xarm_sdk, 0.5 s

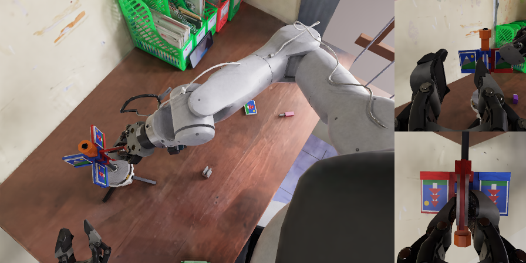R 473 -123 296, 68 33 -65, -47 88 -4, 13. L 458 59 350, 61 -74 28, -75 -65 -9, 31. Camera 229 -14 903, 12 -34 -93, -94 -34 0
right.set_servo_cartesian([473.4, -123.2, 296.0, -176.2, 49.1, -148.9])
right.set_gripper_position(90)
left.set_servo_cartesian([457.8, 58.9, 349.8, -18.1, -72.7, 148.4])
left.set_gripper_position(220)

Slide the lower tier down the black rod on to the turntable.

right.set_servo_cartesian([471.5, -123.6, 261.3, -176.4, 48.3, -149.0])
right.set_gripper_position(0)
left.set_servo_cartesian([457.5, 59.0, 349.7, -18.2, -72.7, 148.4])
left.set_gripper_position(225)
